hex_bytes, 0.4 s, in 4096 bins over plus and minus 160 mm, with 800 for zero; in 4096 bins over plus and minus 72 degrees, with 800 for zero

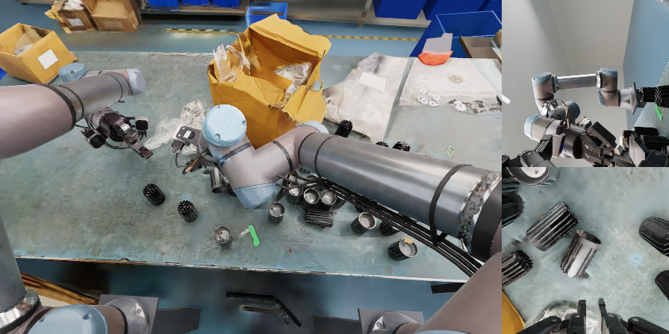R -146 611 373, -31 90 31, -79 -6 -61, 15. L -314 549 389, 78 -16 -61, 12 99 -10, 84. Camera 750, -2 87 50, 100 2 0

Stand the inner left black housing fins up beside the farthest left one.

8DE89A9569ED9D19463A9800800800800800800095
